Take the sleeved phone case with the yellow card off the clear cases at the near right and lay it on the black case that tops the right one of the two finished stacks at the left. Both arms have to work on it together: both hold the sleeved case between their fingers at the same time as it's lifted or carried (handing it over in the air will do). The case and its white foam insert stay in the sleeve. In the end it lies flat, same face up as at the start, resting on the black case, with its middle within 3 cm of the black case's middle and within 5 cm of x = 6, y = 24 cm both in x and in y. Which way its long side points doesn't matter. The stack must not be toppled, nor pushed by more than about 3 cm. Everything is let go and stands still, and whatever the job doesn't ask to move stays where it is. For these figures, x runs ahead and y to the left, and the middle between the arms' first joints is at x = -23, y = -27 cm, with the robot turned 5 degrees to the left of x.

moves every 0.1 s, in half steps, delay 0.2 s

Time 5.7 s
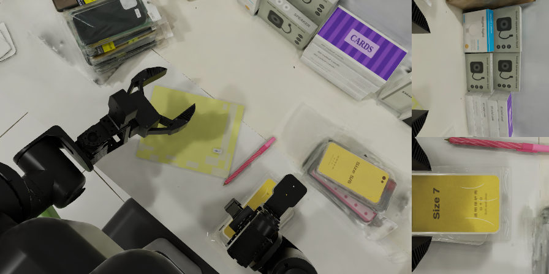C581 R528747237507599508575500434082e564680159 L494731310580530552554499416095e389677223

R495458535503448498490 L518482456500552503500
R493472539503440498490 L517480459501552504500
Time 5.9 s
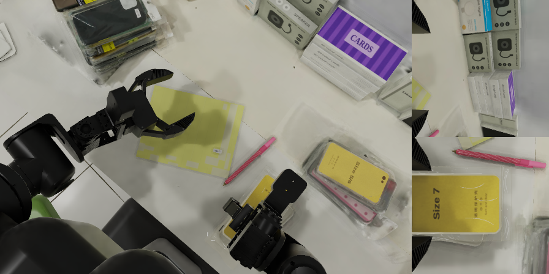C581 R526742239506599509583501444082e569676164 L497729304588532536538499408095e384675230

R491480540500440497490 L519480460501550504500
R490480541500442497490e533450589 L519480460501550504500
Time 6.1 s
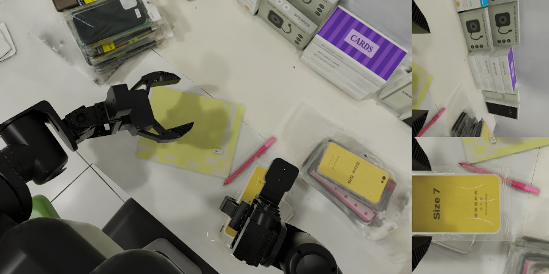C581 R525739243504599511593501464082e573673171 L498728299593533518520499402095e381673237

R490482541500440500490e533440592 L519482457502552503500
R497482541500440497490 L519482457503552505500
